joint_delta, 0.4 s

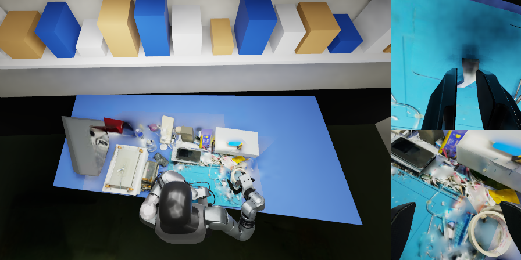R joints 9 -37 -66 -49 15 74 84, 177 -268 204, 73 37 -57, 42 -91 -5, 82. L joints -90 -6 -104 -7 12 44 -71, 117 -95 23, 7 2 -100, -11 99 1, 17. Camera 18 -40 1157, 41 -2 -91, -1 -100 2

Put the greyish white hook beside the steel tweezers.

L500501506501500494501483
